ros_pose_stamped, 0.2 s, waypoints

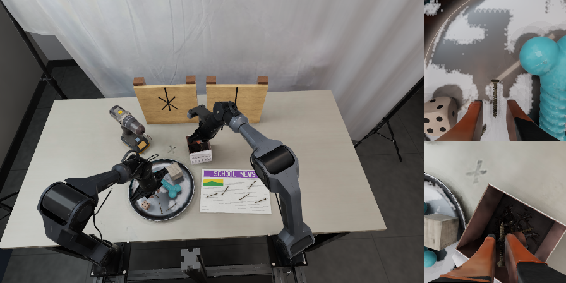R 392 -13 123, 9 41 -91, 61 -75 -28, 10. L 218 170 33, -1 0 -100, 71 -70 0, 21. Camera -130 -45 942, 53 -2 -85, -4 -100 0
right_pose: {position: {x: 0.3920, y: -0.0126, z: 0.1228}, orientation: {x: -0.927, y: -0.304, z: -0.111, w: 0.187}}
right_gripper: {position: 0.0096}
left_pose: {position: {x: 0.2184, y: 0.1701, z: 0.0332}, orientation: {x: -0.923, y: -0.384, z: 0.003, w: 0.001}}
left_gripper: {position: 0.0214}

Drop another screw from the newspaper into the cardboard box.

right_pose: {position: {x: 0.3863, y: -0.0146, z: 0.1333}, orientation: {x: -0.934, y: -0.292, z: -0.103, w: 0.181}}
right_gripper: {position: 0.0217}
left_pose: {position: {x: 0.2163, y: 0.1678, z: 0.0176}, orientation: {x: -0.924, y: -0.383, z: 0.002, w: 0.002}}
left_gripper: {position: 0.0222}
